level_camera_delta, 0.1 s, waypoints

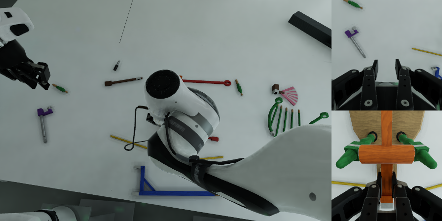R 8 632 253, 3 99 14, 98 0 -21, 17. L -371 445 307, 0 100 0, 100 0 -9, 36. Camera 756, 1 89 45, 100 -1 0

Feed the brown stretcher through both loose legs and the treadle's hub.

R500513500499500502483 L500500500500500500500
